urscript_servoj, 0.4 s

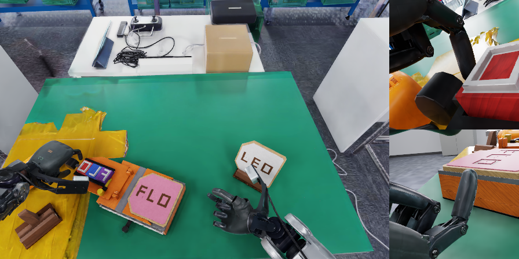R joints -13 -15 36 -79 -80 -13 30, 381 -83 106, 31 91 28, 12 25 -96, 30, tips 76 129 62, 55 130 143, 33 95 74, 11 104 76, -11 113 68. L joints -42 27 -42 -35 -54 11 -26, 506 364 59, 29 -6 -95, -74 62 -26, 43, tips 51 -123 97, 3 -141 151, -10 -96 73, -31 -98 75, -50 -97 68. Camera 153 -23 734, 59 -2 -81, -2 -100 1
servoj([-0.2315, -0.2704, 0.6309, -1.3855, -1.3900, -0.2322, 0.5220]) # right
rq_move(182) # right
set_thumb([0.076, 0.129, 0.062]) # right
set_index([0.055, 0.130, 0.143]) # right
set_middle([0.033, 0.095, 0.074]) # right
set_ring([0.011, 0.104, 0.076]) # right
set_little([-0.011, 0.113, 0.068]) # right
servoj([-0.7358, 0.4777, -0.7340, -0.6121, -0.9383, 0.1907, -0.4574]) # left
rq_move(143) # left
set_thumb([0.051, -0.123, 0.097]) # left
set_index([0.003, -0.141, 0.151]) # left
set_middle([-0.010, -0.096, 0.073]) # left
set_ring([-0.031, -0.098, 0.075]) # left
set_little([-0.050, -0.097, 0.068]) # left

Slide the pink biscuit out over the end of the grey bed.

rq_move(174) # right
set_thumb([0.075, 0.129, 0.061]) # right
servoj([-0.6776, 0.5886, -0.7147, -0.9213, -0.9063, 0.0151, -0.3544]) # left
rq_move(129) # left
set_thumb([0.051, -0.124, 0.096]) # left
